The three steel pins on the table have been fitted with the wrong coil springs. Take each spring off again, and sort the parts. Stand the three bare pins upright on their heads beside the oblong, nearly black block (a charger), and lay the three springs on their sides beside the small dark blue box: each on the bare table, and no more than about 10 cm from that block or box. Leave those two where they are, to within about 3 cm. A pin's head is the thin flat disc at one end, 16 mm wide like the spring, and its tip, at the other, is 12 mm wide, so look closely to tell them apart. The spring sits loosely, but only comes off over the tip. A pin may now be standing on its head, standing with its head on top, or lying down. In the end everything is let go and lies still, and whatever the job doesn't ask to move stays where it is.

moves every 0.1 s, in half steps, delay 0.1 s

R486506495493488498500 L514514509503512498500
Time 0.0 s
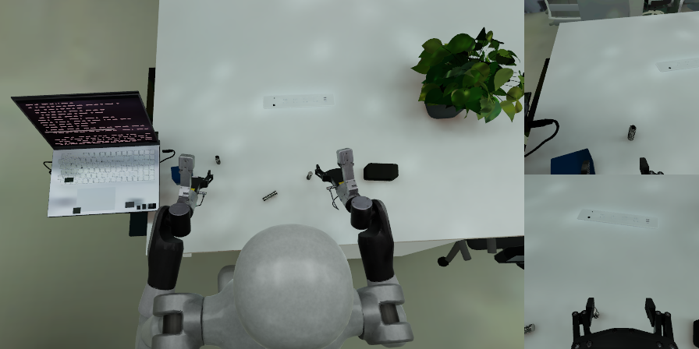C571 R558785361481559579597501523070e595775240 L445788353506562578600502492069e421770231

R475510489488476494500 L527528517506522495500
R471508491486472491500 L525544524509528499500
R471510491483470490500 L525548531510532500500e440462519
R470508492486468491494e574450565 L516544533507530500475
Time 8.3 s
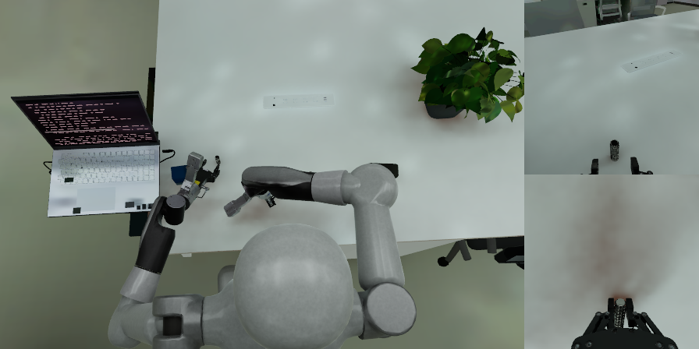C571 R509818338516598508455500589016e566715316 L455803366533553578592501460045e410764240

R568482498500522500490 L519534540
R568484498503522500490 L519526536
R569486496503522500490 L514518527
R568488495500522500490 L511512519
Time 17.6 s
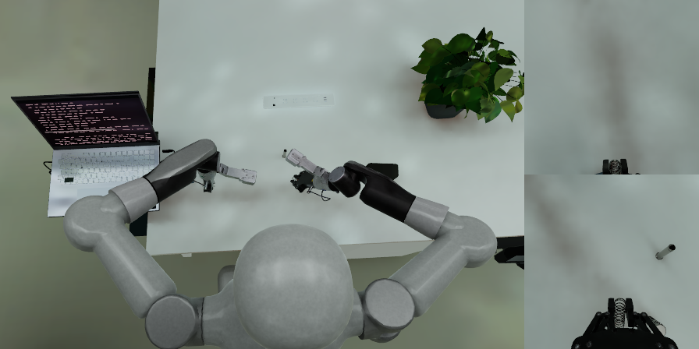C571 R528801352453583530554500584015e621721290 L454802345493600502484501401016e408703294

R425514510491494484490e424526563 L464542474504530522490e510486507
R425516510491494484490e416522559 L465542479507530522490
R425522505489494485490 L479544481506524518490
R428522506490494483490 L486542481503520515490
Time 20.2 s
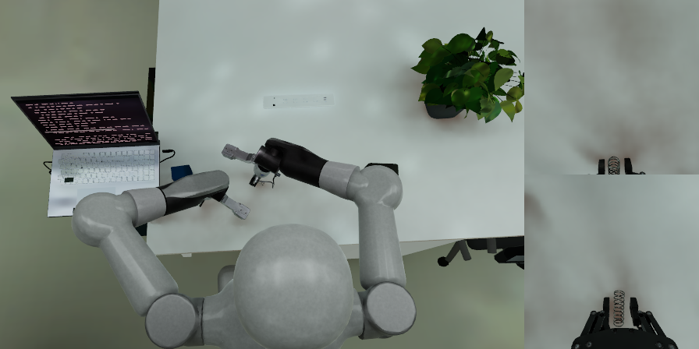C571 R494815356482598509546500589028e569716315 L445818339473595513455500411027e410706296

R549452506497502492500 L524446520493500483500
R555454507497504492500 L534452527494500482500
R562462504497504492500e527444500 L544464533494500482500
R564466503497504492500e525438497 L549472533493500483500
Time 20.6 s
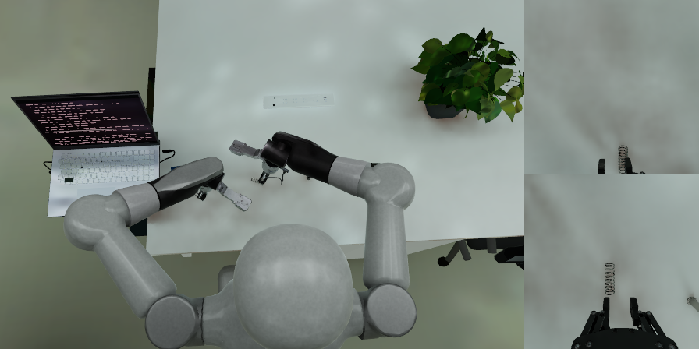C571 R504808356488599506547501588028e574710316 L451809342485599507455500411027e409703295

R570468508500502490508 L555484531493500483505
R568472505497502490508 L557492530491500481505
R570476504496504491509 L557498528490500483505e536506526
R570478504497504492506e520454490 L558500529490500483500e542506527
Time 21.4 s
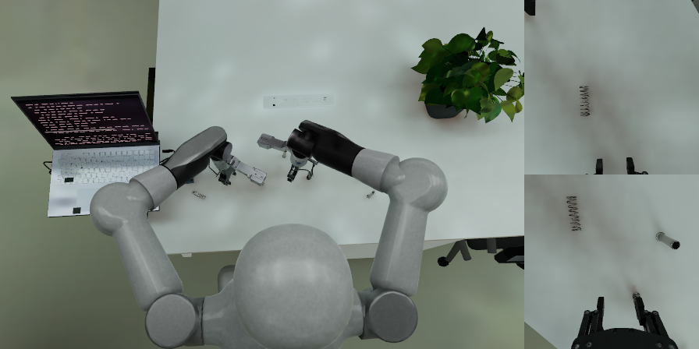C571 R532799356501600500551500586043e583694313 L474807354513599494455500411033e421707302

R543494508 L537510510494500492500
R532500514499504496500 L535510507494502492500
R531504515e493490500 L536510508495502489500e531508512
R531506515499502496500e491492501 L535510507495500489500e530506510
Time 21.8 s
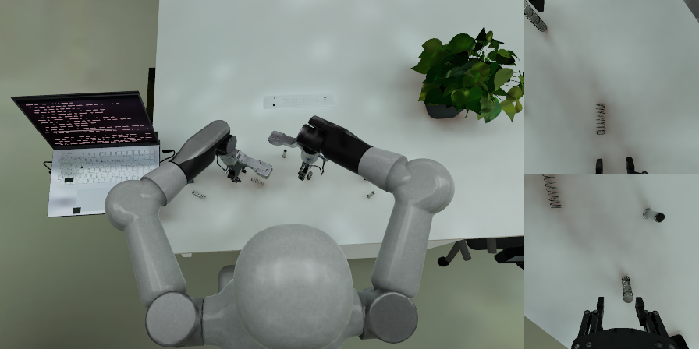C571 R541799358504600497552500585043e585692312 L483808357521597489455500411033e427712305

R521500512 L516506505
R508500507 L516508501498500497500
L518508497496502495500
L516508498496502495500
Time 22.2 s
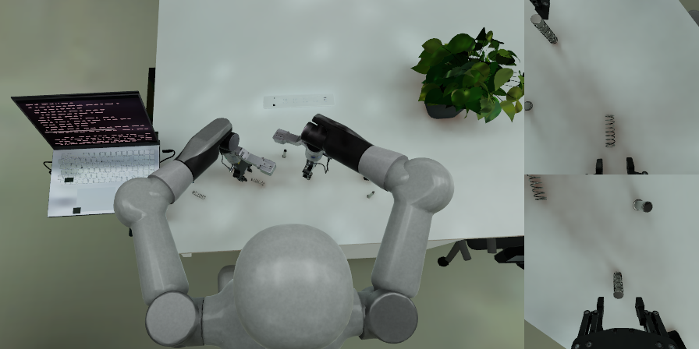C571 R544799360506600497553499585044e585691312 L488810358526596487455500411033e431713306

L516506501
L516504498498500497500
L516504498496500495500
L514506499496500495500e516496505
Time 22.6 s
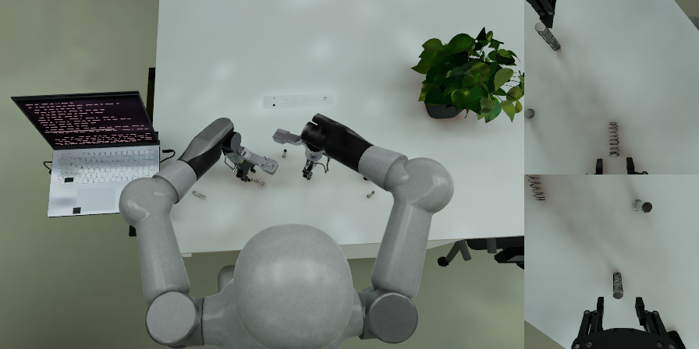C571 R544799360506600497553499585044e584691312 L491811358529594485455500411033e434715307

L509504499e514492505
hold
L497498502
hold
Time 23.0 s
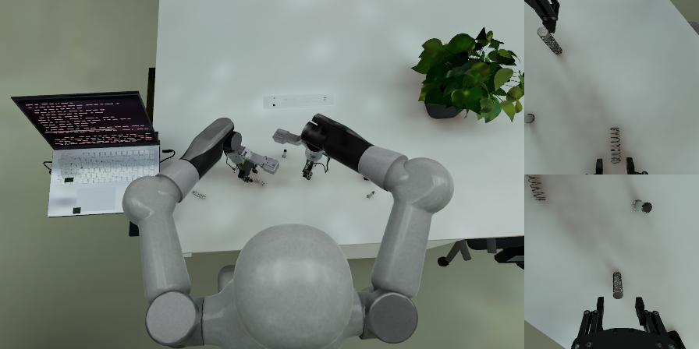C571 R544799360506600497553499585044e584692312 L492812357531594484455500411033e436715307

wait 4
R500520497 L513510491
R504542495 L525520484
R504554492 L525530480
R505554494 L517534483
R504540495 L506528488
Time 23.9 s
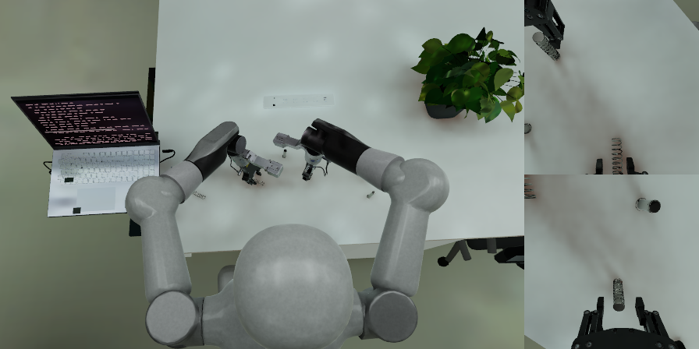C571 R545807360506600497553499585044e584696313 L496815355531594485455500411033e437716308

R504528495 L501522494
R502514499500500500460e506520501 L499514498500500500467
R500506500499500498460e506514501 L499508498500500500467
R499500498498502501470 L499504498500500500480
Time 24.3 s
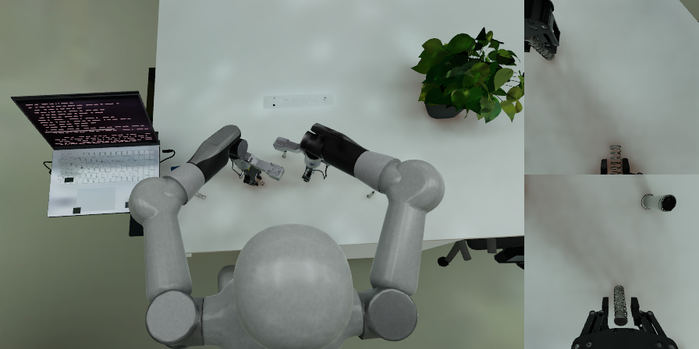C571 R545812359506600497552499585023e584700313 L497818355531594484454500411018e438718307

R500498500500502500486 L497504500500500500486
R500498500500500500486 L497502500500500500486
R499498498500500500486 L496502498500500503486
L497502500
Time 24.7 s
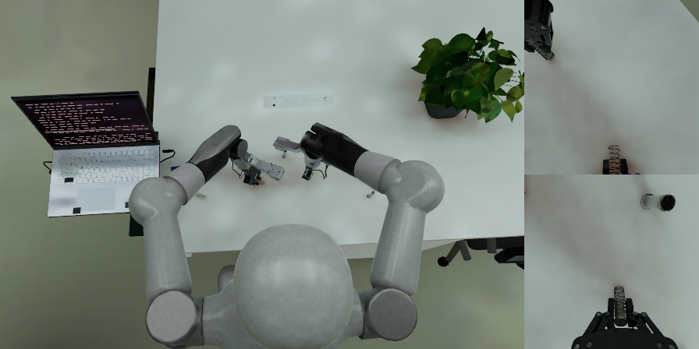C571 R545812359506600497553499585016e585701313 L497818355531594485454500411015e438718307

L499502498
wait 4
R520490493502502506490 L499490498
R539480486505502511490 L499476498
R554470485511504515490 L500464503
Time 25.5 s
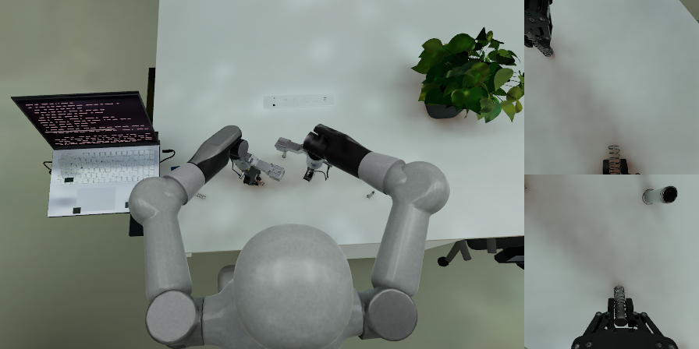C571 R549810357502600498553500585016e592699310 L497817354529594484454499411015e437717308

R557468483512504516490 L502456506
R560468481510504517490 L504470505
R560468481510504517490e602502430 L504486505
R560466481510504517490e601514418 L504494502
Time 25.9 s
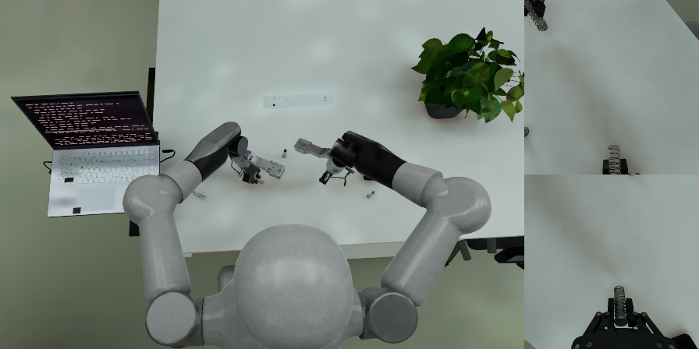C571 R561804354491599507554499584016e610695299 L496813354529594484454499411016e436714308

R557468476511506519490 L504494502
R555470477511506519490 L504494502e504486502
R558470478511504519490 L501496502e505486504
R560472481513504518490e564532398
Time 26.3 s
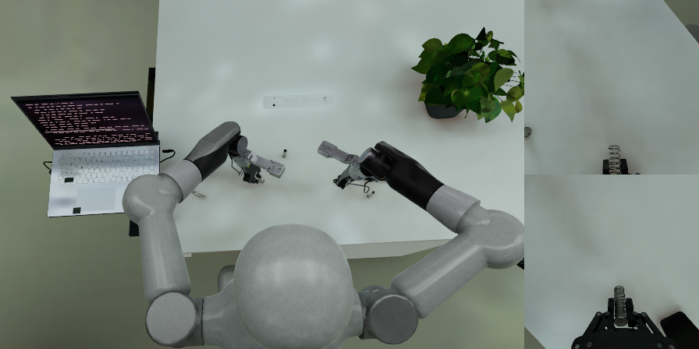C571 R572798349479596516557499582016e627699281 L497812355530594484455500411016e436713308

R559472479511506519490e557542394
R558476475510506520490
R560478476510506517490
R561478478513506518490
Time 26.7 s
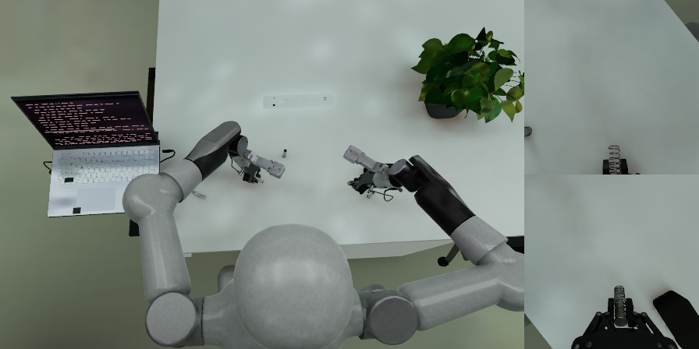C571 R583793345469592523558500581016e636705263 L497812354530594484454500411016e436712308

R561480478513504518490
R562484477512506516490
R566486482513506518490
R567492480513506518490
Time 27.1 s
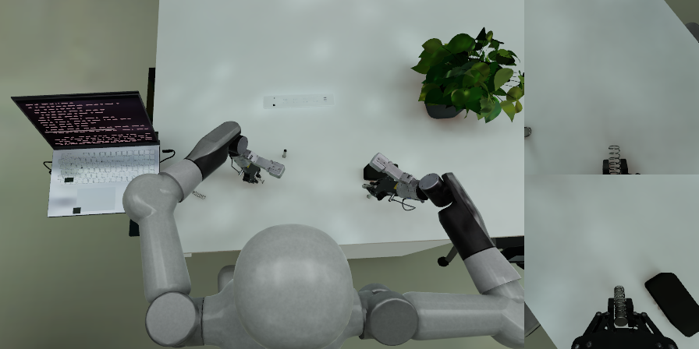C571 R595789341458585532560500580016e639712245 L497812354530594484454500411016e436712308

R571498478512506516490
R567506476512506516490e496500454
R567514476512506516490e497492465 Le507490502
R565536470509504513490 Le507490502
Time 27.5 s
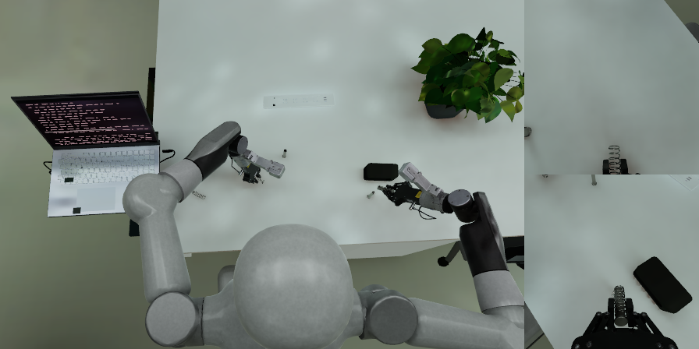C571 R608787337449575542562499578016e638716234 L497812354530594484454500411016e437712308

R560544474511504515490
R548554477509504516490
R541560482508504514490
R531562488509504513490e508470566
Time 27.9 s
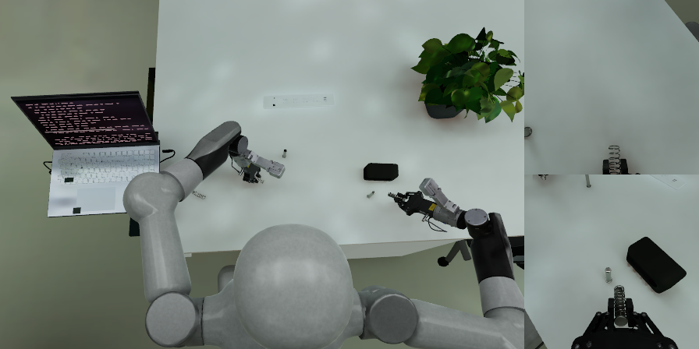C571 R619796333442564550565500576016e638715234 L497812354530594485454500411016e437711308

R521560492510502510490e507464587
R511562477498498504490
R507550482498498504490
R504536495504500505490
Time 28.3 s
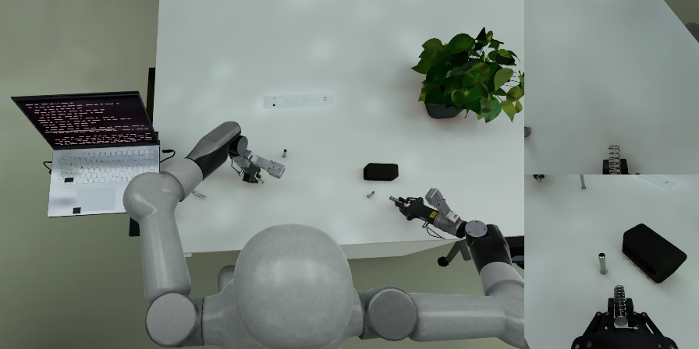C571 R623805333438553557567499574016e639711248 L497812354530594484454500411016e437711308

R501544484500498503490
R501530484
R498526487
R499518496501498502490
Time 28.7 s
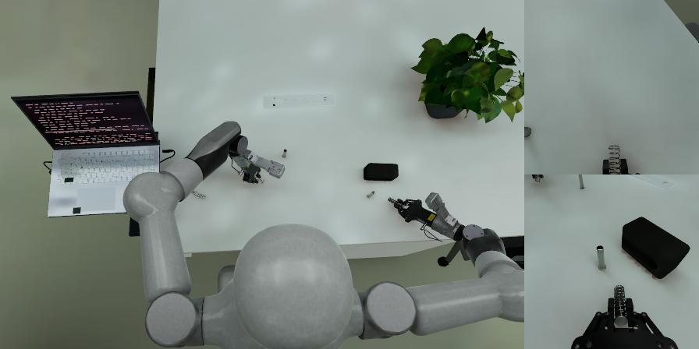C571 R623810332437552558567500574016e638712258 L497812354530594484454500411016e437711308

R499514496
R499520491e498514501
R499516496500500500490e499518498
R502520489
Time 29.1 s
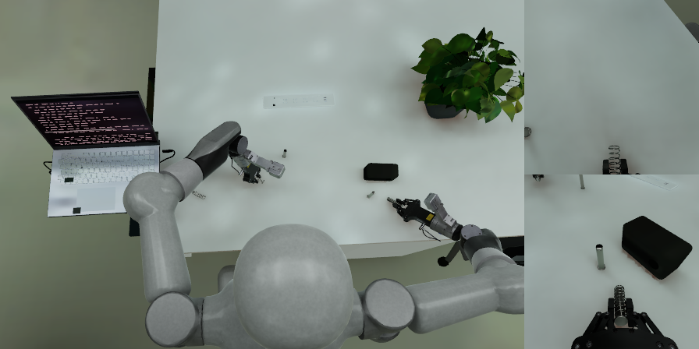C571 R623812333436551558567499574016e637714260 L497812354530594484454500411016e437711308

R501518492501500502490
R499510498501498502522
R497512492497498500522
R499506496500500500517e501506492
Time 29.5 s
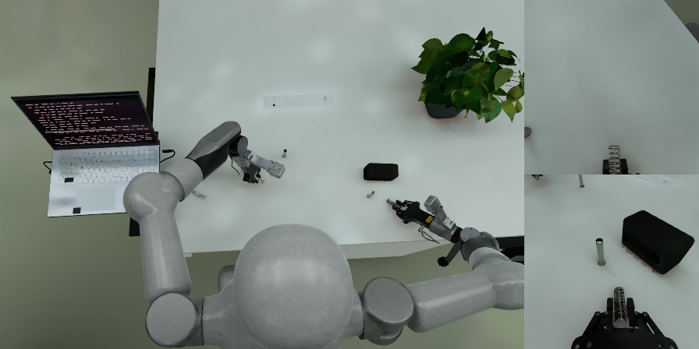C571 R623814332436550559567499574026e637716261 L497812354530594484454500411016e437711308

R498504497e501506492
R502506493
R504504495
R502502496
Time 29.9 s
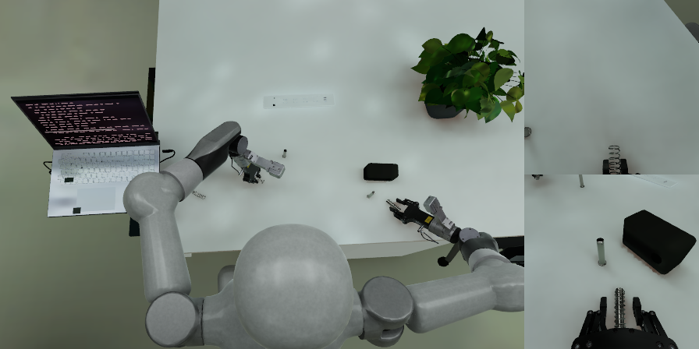C571 R623815332436550559567499574036e637716261 L497812354530594484454500411016e437711308

hold
hold
R497498502490500490500 L486490505500494500490
R495496504480500480500 L473478510500488500490
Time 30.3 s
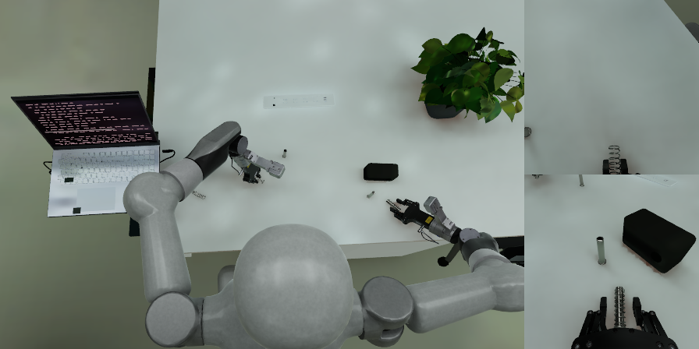C571 R623816331437553557567500574036e637715259 L497811354530594484455500411016e436710308

R497476520482502476500 L461476514501476502490
R495476521481502474500 L459480515502466503490
R493474520481502474500 L458484513502462503490
R493476518481500474500 L458488513502462503490
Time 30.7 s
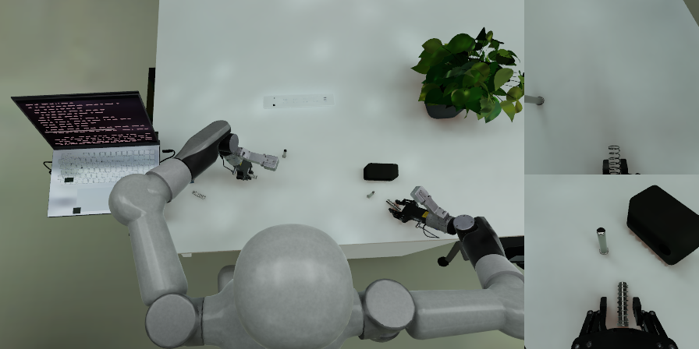C571 R622816331449574545567501574036e639710250 L489808357530595491473500404016e429707306

R492478516481500474500 L455492513500462503490
R491482514478500474500 L455492513500462503490
R488484514478500474500 L456494515501462504490
R486486515478498474500 L458496513500462503490
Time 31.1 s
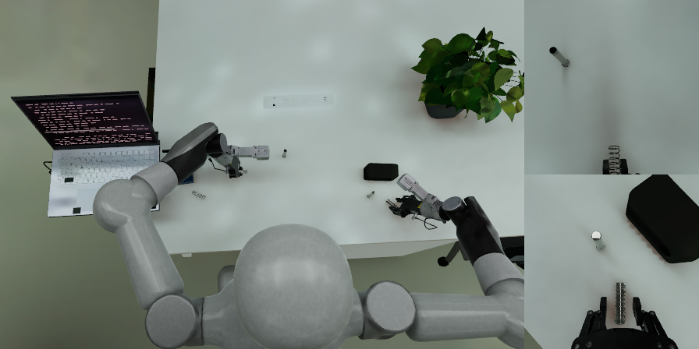C571 R622813332467589531568500574036e639709247 L480806360529596501502500400016e422705303

R483490515476498473500 L457498512500462503490
R482490516476498473500 L455502510498462504490
R482492516477498475500 L457506509498464504490
R483494515478498474500 L458508511498464504490e475524483
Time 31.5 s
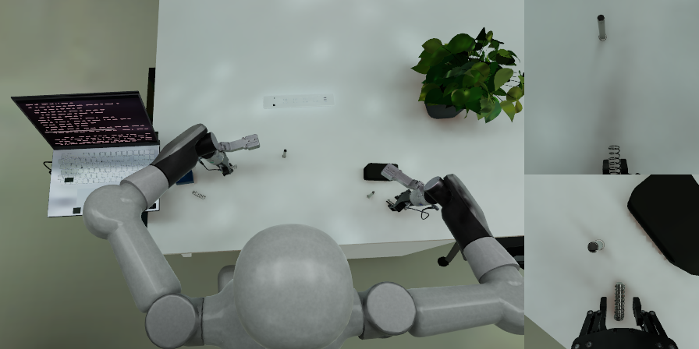C571 R621812333487598512568500573036e638710256 L470806364524597508529501404016e416706300

R485496513477498472500 L457508509497462502490e475528483
R483498515476498473500 L457512509496462501490
R485502513476498473500 L455512510497462502490
R489502513477498475500 L457514512498460504490
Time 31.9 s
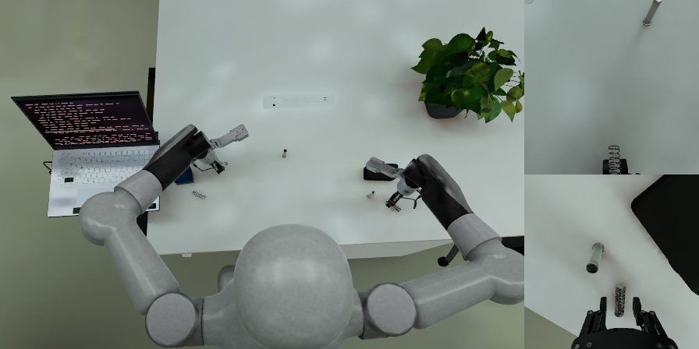C571 R619812335507600494568500573036e634710270 L462807366519597513554500416016e413710297

R491500509488498487500e477508544 L458516511497462502490
R496500508e493508510 L459518508496462501490
L461520508496464501490
L469522505497470502490
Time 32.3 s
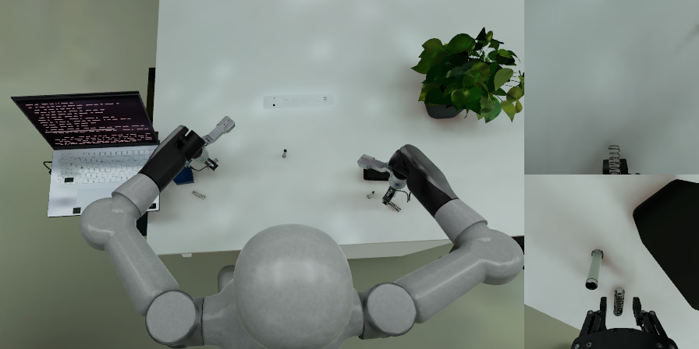C571 R618812336515598487567500574036e630711279 L453810369513598516576500435015e411715296

L475520503497476502490
L484518499497482500490e505500504
L490516500497484500490e508492507
L486512505500488503490
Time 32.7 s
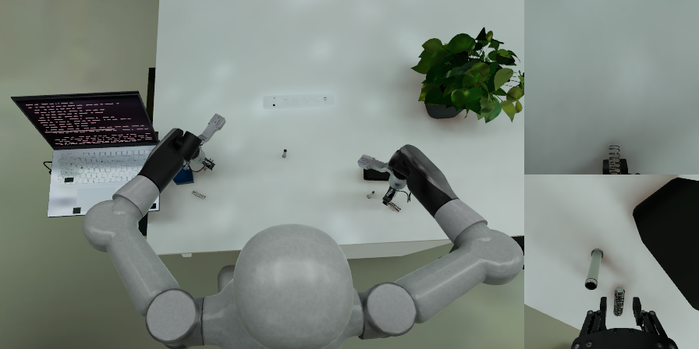C571 R618812336515598486567500574036e630711279 L449814370510598516586499448015e411718295

L489510505498488501490
L494514499497492500490
L498516497
L499512498500500500514e505490506
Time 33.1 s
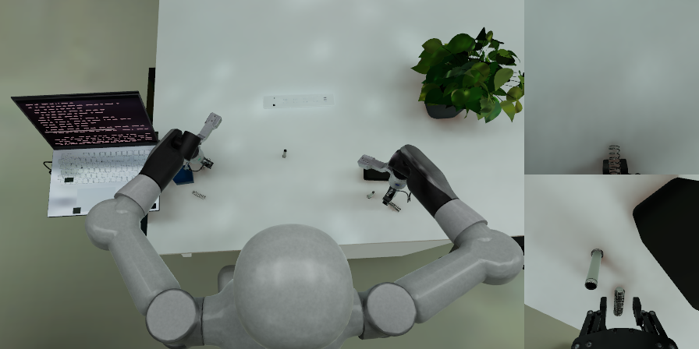C571 R618812336515598486567500574036e630711279 L447816371508598516589500454015e413718296

L499508498500500500513e506484508
Re498490504 L496500501501500502511
Re498490504
R501496504
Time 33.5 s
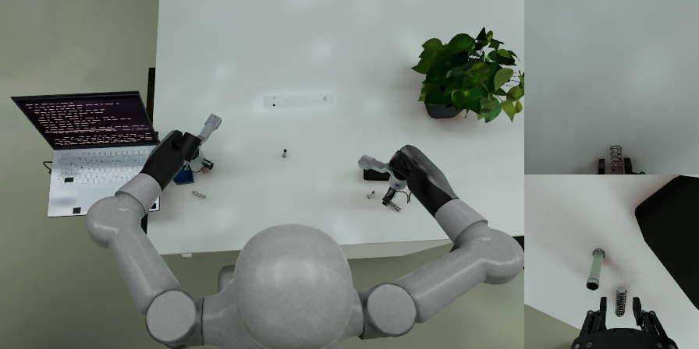C571 R618812336515598486567500574036e630711279 L447817371508598516589500454028e413717297

hold
hold
hold
hold
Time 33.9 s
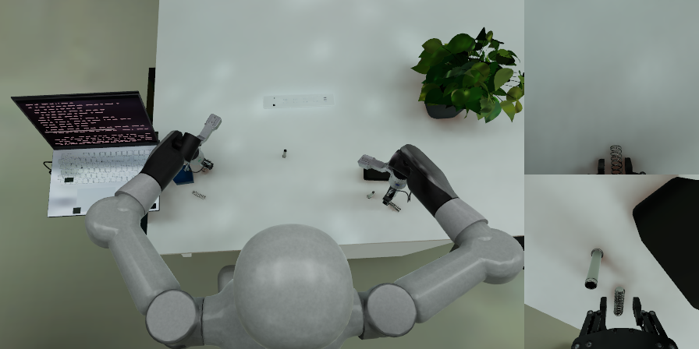C571 R618812336515598486567500574036e630710279 L447817370508598516589500454028e413717297

hold
hold
R507514492 L502488496500514500500
R515528487500504500500 L504476492502526499500
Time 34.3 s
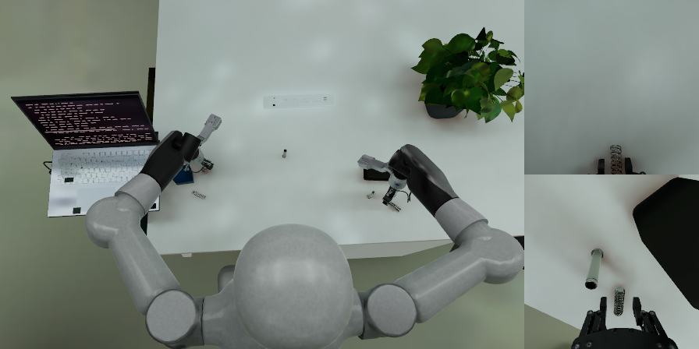C571 R618812336515598487567499574036e630711279 L447817370509598515587500451028e412715297

R517532483 L503468490503532498500
R516530488 L501468487503534498500
R508524494 L501468484504534499500
R505518496 L503468483504534499500
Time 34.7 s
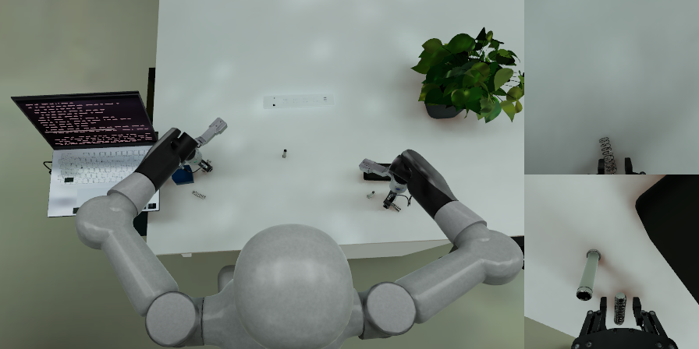C571 R620818334515598486568500573036e630712279 L448811367514598515574500433028e410710295

R502510499500502500464 L503470480502534499500
R502504499500502500464 L503470480502534499500
R497494510509504509478 L505472479503536498506
R491484519519508519486 L506474478502536496506
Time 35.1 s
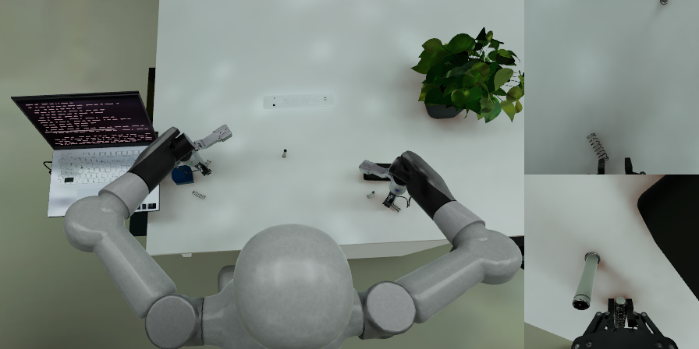C571 R620819334514598487569500573015e631713278 L450806363519597512554500416029e407703293

R496480518524510522486 L505476476500534497506
R497480517525510524486 L505476476502534499500
R496482515525512524490 L506478474502534499500
R498482514527512523490 L506480474500534497500
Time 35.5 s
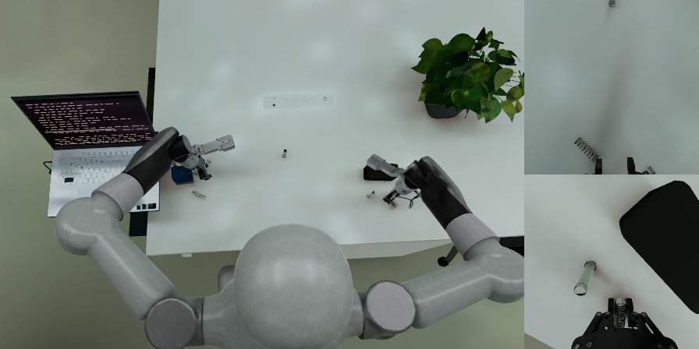C571 R617815339496600505573500568015e635712268 L452801358524597507529500404035e405698291

R501484512527510523490 L507482472500534497500
R503484508527510523490 L506484471502534496500e484500485
R503486508527508523490 L508488470500534497500e484506485
R504486505525508521490 L511490467499534496500
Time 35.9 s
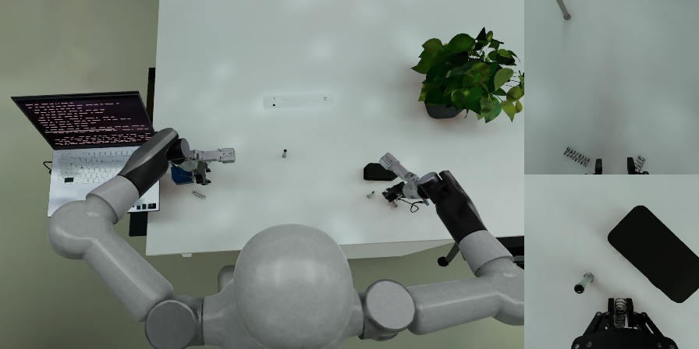C571 R615811344477593529577500563015e638710256 L453797351527596500500500400035e403696289

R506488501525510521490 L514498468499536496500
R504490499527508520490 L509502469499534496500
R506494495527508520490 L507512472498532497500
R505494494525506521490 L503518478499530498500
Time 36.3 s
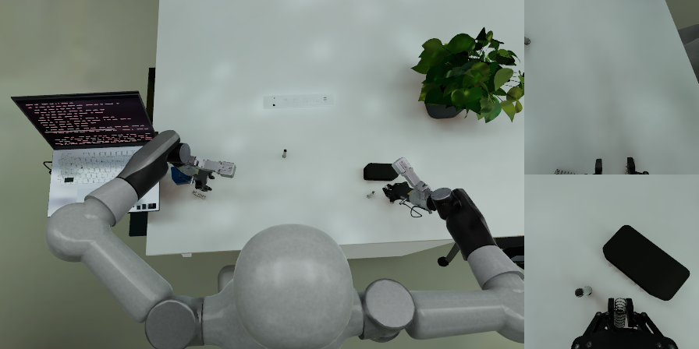C571 R614808346466582547580499560015e639709249 L455797345529595493477500403035e403696288

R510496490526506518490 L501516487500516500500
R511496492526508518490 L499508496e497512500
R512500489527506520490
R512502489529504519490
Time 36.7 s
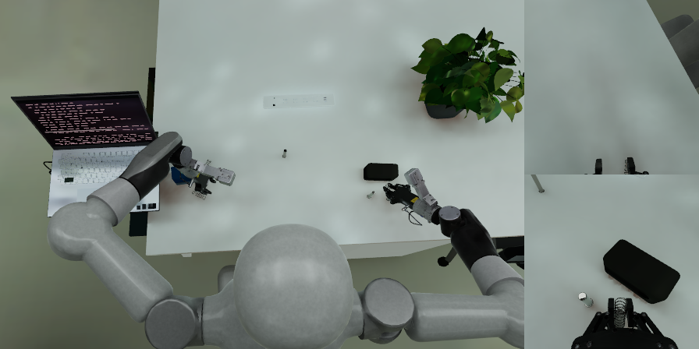C571 R615804346455559567583499556015e639709247 L456799343529595490467500406035e403698289

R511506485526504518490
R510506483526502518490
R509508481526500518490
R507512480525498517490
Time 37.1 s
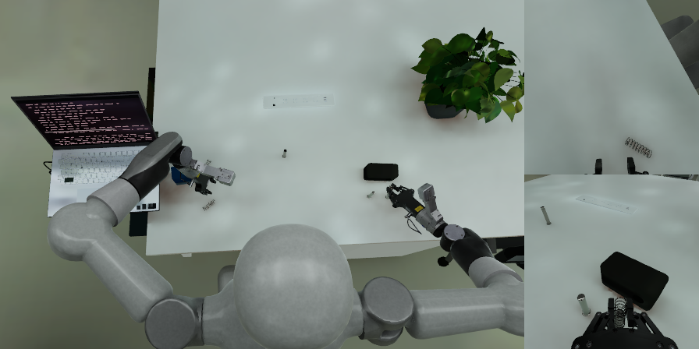C571 R616802345451538578584499554015e639711252 L456799343529595490467500406035e403698289

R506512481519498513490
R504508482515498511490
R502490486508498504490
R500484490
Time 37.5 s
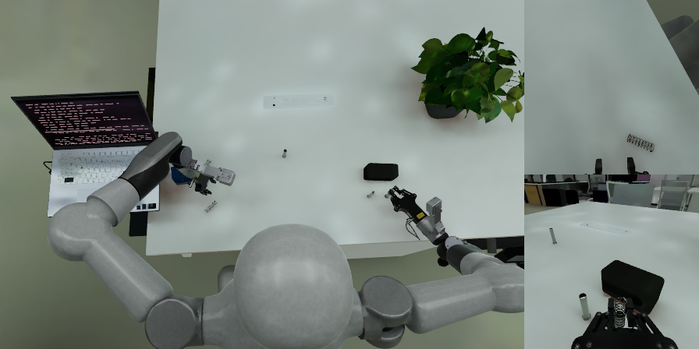C571 R617802342447521582584500554015e637717259 L456799343529595490467500405035e403698289

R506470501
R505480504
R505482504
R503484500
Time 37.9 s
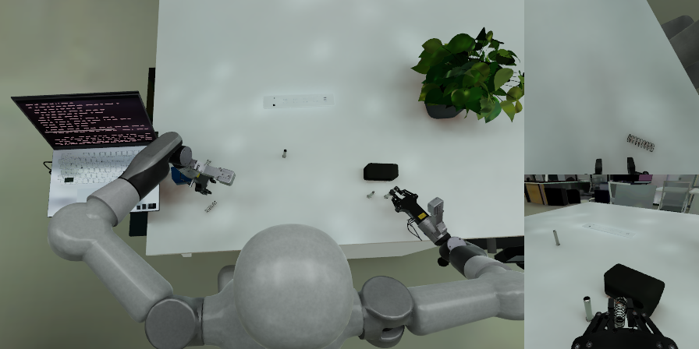C571 R617798342446521582584500555015e638714256 L456799343529595490467500405035e403698289

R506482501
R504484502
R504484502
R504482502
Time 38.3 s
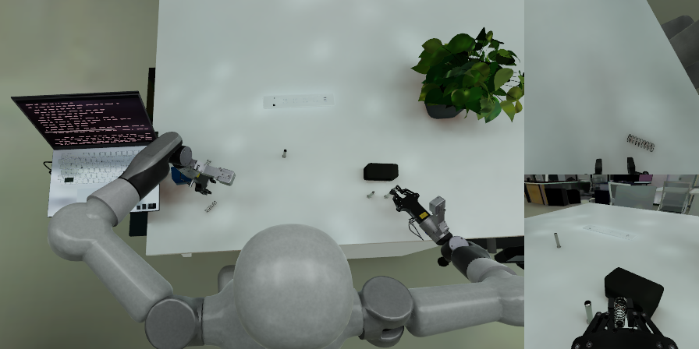C571 R617795342446521582584499555015e639712254 L456799343529595490467500405035e403698289

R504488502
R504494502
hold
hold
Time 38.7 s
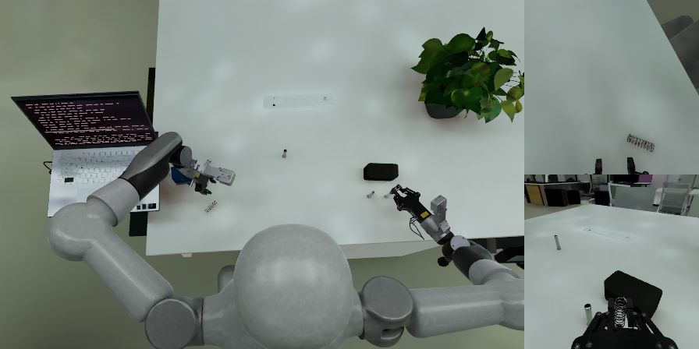C571 R617793342447521582584499555015e639711252 L456799343529595490467500405035e402698288

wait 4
R486482498497496500490 L499504496499486498500
R472466496495492496490 L499510491499472498500
R458462496494486495490 L500512483499468498500
R442472492490480493490 L501512482499466498500
R435482493489478488490 L501512482500464497500
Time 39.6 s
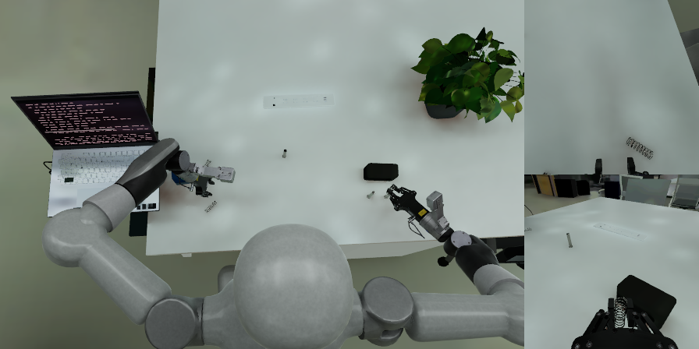C571 R609789340440528575578500562015e639708245 L455801341531595496488500401035e399699285

R434486494489478488490 L500512480500464497500
R432490495490478490490 L500512480499464498505
R431494494490476490490 L500512480499464498505
R431500491491476487490 L501512482500466497500e476526468
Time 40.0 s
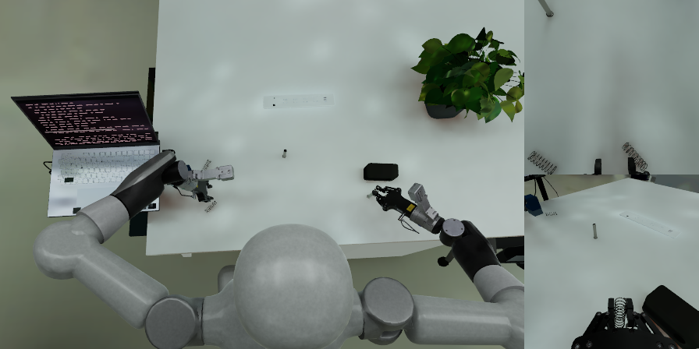C571 R596788338432541561567500574015e639706242 L454804339531595505516500401038e394702279

R430500492491476487490 L500512480500466497500e478528467
R425502493491476487490 L502514479498464497500
R425502493492474486490 L501514482499464498500
R425502493492474486490 L501516484500464497500
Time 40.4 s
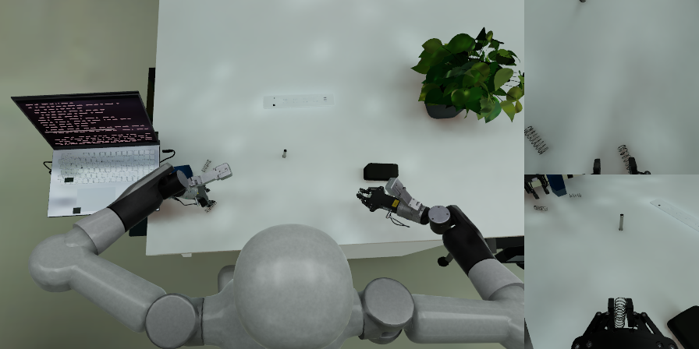C571 R582790336428553545553500585015e639707244 L454806336529594514542500409039e390706273

R425504493493474488490 L501516482500464497500
R426506490495474486490 L499516481499464498500
R426508490494474485490 L501516482499466498500
R424506491494474485490 L503522483500474500500
